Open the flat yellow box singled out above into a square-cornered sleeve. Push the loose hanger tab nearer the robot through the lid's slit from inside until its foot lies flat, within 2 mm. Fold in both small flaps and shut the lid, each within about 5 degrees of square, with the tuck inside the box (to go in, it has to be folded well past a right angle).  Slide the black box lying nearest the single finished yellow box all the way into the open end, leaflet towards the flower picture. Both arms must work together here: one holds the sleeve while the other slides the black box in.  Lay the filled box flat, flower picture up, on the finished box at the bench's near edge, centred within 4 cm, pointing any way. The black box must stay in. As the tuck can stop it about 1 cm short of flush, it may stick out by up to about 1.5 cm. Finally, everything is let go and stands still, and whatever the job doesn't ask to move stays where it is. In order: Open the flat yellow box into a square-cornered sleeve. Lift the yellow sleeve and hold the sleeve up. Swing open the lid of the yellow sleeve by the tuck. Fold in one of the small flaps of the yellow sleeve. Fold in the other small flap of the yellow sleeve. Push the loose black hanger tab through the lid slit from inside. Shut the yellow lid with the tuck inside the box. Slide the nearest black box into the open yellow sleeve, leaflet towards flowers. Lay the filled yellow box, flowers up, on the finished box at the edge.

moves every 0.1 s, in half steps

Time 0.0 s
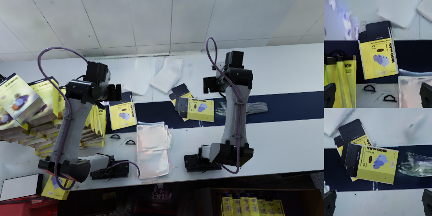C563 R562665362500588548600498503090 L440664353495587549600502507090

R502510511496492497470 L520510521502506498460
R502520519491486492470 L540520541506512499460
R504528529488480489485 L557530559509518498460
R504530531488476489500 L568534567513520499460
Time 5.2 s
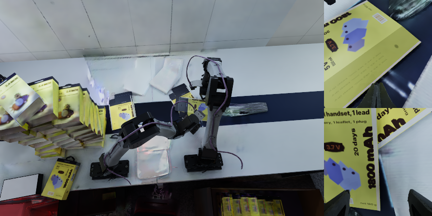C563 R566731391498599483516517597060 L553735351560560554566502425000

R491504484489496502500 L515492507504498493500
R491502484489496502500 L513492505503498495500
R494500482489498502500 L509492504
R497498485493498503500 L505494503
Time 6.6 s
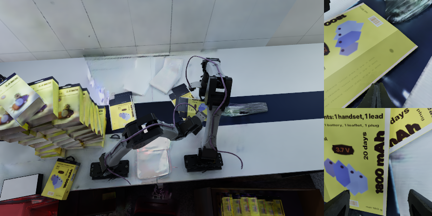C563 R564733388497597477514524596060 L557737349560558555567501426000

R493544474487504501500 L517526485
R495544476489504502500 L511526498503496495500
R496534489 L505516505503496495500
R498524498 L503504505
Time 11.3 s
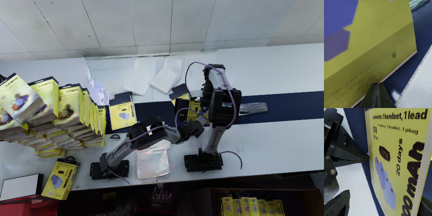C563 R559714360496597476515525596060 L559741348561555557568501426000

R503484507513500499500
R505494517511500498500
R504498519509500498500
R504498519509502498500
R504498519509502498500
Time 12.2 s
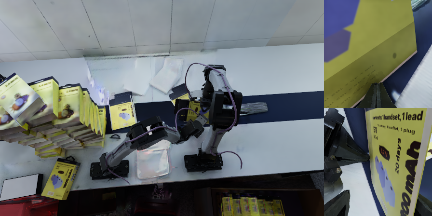C563 R559713360496598479515522596060 L559741348561555557568501426000

R504496511
R502496509
R503496505
hold
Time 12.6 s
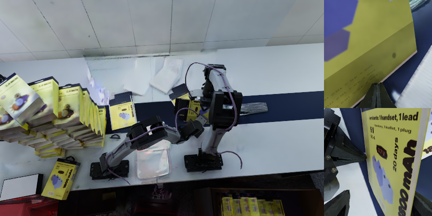C563 R559713362496598480515520597060 L559741348561555557568501426000

hold
hold
hold
R500498492500500498491
R497494485502500498491
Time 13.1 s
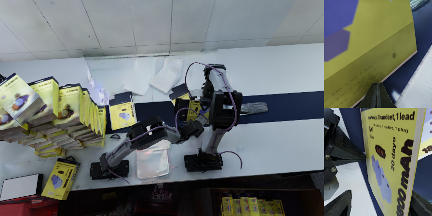C563 R560712362497598481515519597054 L559741348561555557568501426000

R497494477504500499486
R496496471504500499491
R495500466506500499486
R494504468508500500490
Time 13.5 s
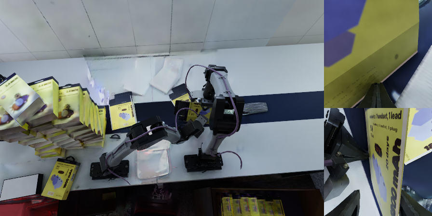C563 R559710358497599485515515598037 L559741348561555557568501426000

R493506474506500499487 L483482482500500502540
R494508482506500499492 L466464466500500502540
R494510489504500499495 L451448453500500500540
R495514487502500498491 L452430457499502494521
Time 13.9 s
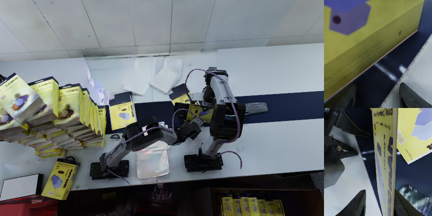C563 R559710356498599489515511598024 L550741344556561556569504427051

R495512487502500498491 L459412463501504486514
R495510487 L470396469504506480500
R491512484503500505500 L475382482506510473500
R487514483504500511500 L477376491507514469500
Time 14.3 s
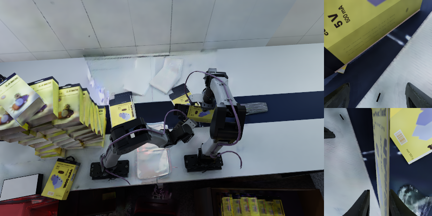C563 R559710354498600491515509598018 L538735338554565554567506426059

R481514482505500517500 L474380497505516466500
R477514483506500522500 L469386502507518467500
R477514485507498524500 L467392503507520467500
R475514484507498524500 L467394499509524467500
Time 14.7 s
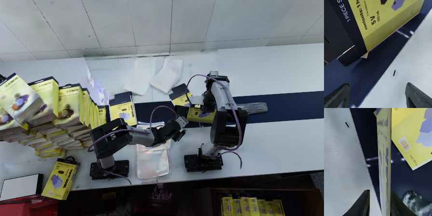C563 R557711352491599494515507599018 L525726337558563551565502424059

R474514486507498524500 L468396495511528468500
R472514486507496526500 L465400493513530468500
R474514486507496526500 L463404490513532468500
R471514484508496528500 L461410492515542468500
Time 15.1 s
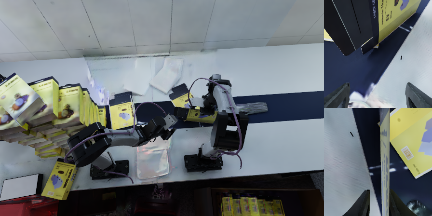C563 R554712350482598498515505599018 L512720337565561545559498419059

R469514483510496531500 L460412494516552471500
R472512486509498526500 L481422494518548473500
R470512488509498526500 L496422499518554475500
R468512487510496529500 L501426504518562475500
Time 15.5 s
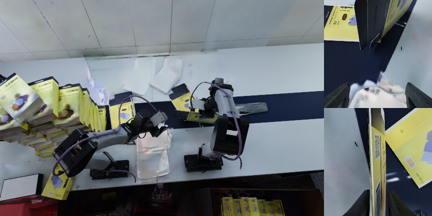C563 R552713347472596502514502599018 L502717339573559534546494411059

R472512488507496524500 L498414530518564471500
R479508494506498520500 L503396554522566464500
R484504501505498513500 L520404539524558464500
R488506499502498511500 L514408532524554462500
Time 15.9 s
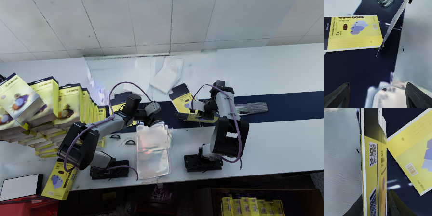C563 R550714347466594504513501599018 L498711348582554519528490405059

R488506498500498508500 L502410529523550460500
R489508496500498508500 L495406544524544456500
R491508496501500506500 L500414537526534463500
R495506497 L504420521528532465500
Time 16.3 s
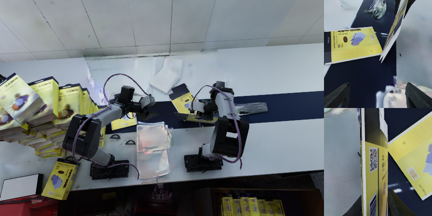C563 R549715346463593504513501599018 L494706354589544508515488402059

L503424517527528467500
L499424524527524467500
L494428529527518469500
L499432524527518471500
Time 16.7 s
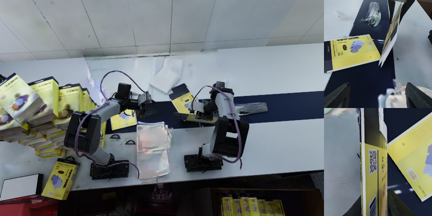C563 R549715346463593505513500599018 L492702357593537504509488401059

L502436521526516473500
L502438521526516475500
L502438521526514475500
L501438523526514475500
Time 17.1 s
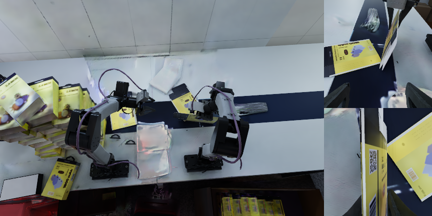C563 R549714346463593505513500599018 L491700358595533502506488401059

L502442521525514477500
L505446517527512479500
L507448514526512481500
L508450510524510483500
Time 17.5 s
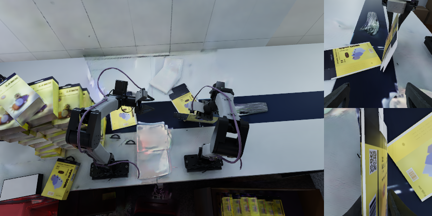C563 R549715346463593505513500599018 L490699359595530501504489401059

L508452512524510483500
L508452512524508483500
L508452512526508483500
L507456514524508485500
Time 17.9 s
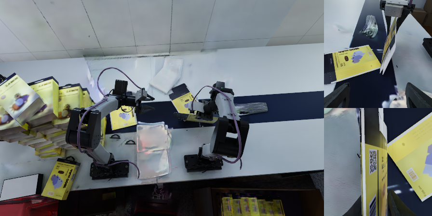C563 R549715346463593505513500599018 L490697359596527500502491400059

L506464511521506488500
L504472509516504493500
L503486505511502496500
L502494502
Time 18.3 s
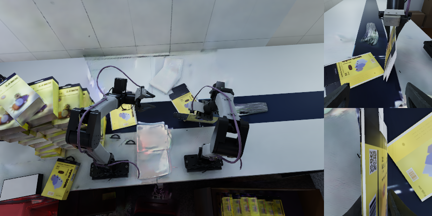C563 R549715346463593505513500599018 L491694361597523499500498400059

hold
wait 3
R502500509
R503500515
R504502521
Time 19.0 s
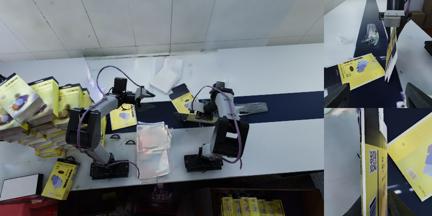C563 R549715346463593505513500599018 L491693361598522499500499400059

R504502521
R504504519
R503504517
R503508517
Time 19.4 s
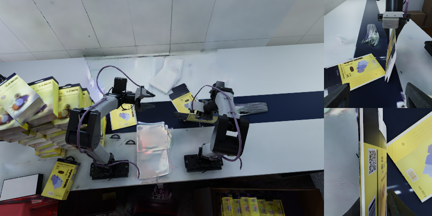C563 R549715347463593504513501599018 L491693361598522499499500400059

R503510515
R501514513
R502516511
R501516506
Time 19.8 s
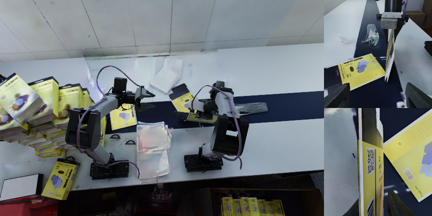C563 R549716348463593506513499599018 L491693361598522499500500400059

R501514504
R501512504
R501510504
R501510504
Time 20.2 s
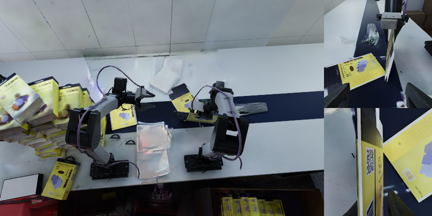C563 R549716349463593506513499599018 L491693361597523500500499400059

R501510504
R499508504
R500504502
hold
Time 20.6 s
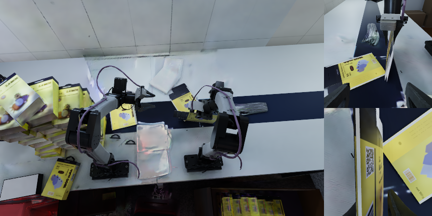C563 R549717349463593505513500599018 L491693361597523500500499400059

hold
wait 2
R500502500498500500508
R500506502498500500508
R502508502500500500505
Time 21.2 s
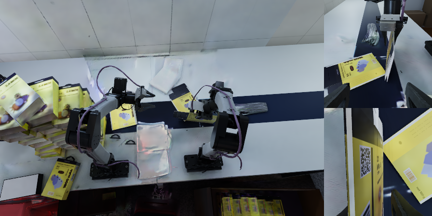C563 R549718349463593504513501599025 L491693361597523500500499400059

R501506504
R501504504
R500504502
R500504502
R500504502
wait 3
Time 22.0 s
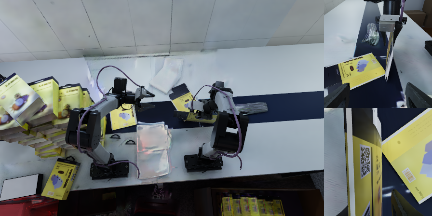C563 R549718350463593505513500599025 L491693361597523500500499400059

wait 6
R500506500
R500508500
R500510500
R500512500
R500516500498500500510
R500520500498500500510
R498520498498498502506
R500518498
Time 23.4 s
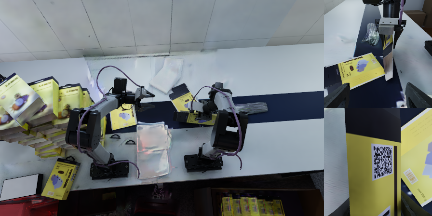C563 R549721349463593504514501599035 L491693361597523500500499400059

hold
R499498504
R499498504
R499496504
R501496504
R499498504
